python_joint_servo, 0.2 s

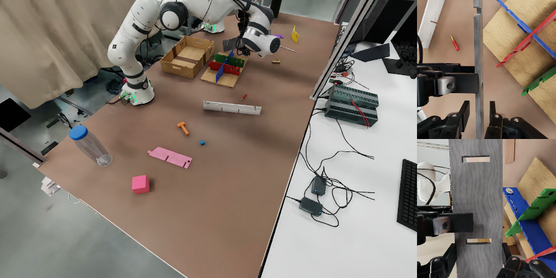R joints 27 45 1 -74 58 83 -37, 440 -16 244, -72 57 -39, 31 -23 -92, 64. L joints -21 13 -29 -117 19 150 66, 459 25 258, 31 -24 -92, -72 57 -39, 32. Camera 852 -1152 858, -30 50 -81, 88 48 -2
right.servo_j([0.471, 0.793, 0.015, -1.295, 1.012, 1.451, -0.641])
right.gripper.move(0.064)
left.servo_j([-0.372, 0.218, -0.498, -2.038, 0.330, 2.609, 1.157])
left.gripper.move(0.032)

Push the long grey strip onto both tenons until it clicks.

right.servo_j([0.471, 0.795, 0.015, -1.293, 1.012, 1.455, -0.641])
right.gripper.move(0.024)
left.servo_j([-0.370, 0.211, -0.498, -2.043, 0.328, 2.610, 1.159])
